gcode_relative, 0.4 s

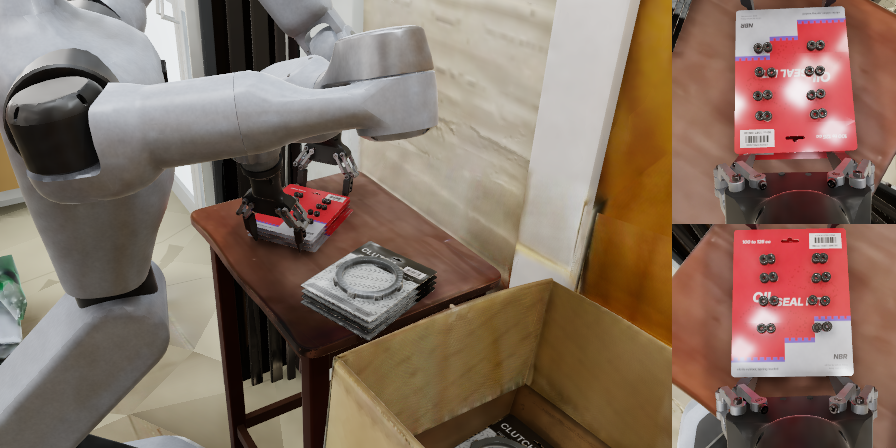R 272 89 9, 14 17 -98, 77 -64 0, 89. L 391 228 11, -14 -17 -98, -77 64 0, 89. Camera 98 -925 651, 23 83 -50, 96 -26 1

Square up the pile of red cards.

T1 G91 G1 X0.2 Y-0.4 Z-0.3 A0.0 B-0.2 C0.0 S89.7
T2 G91 G1 X0.2 Y0.8 Z0.6 A0.0 B0.0 C0.0 S89.6
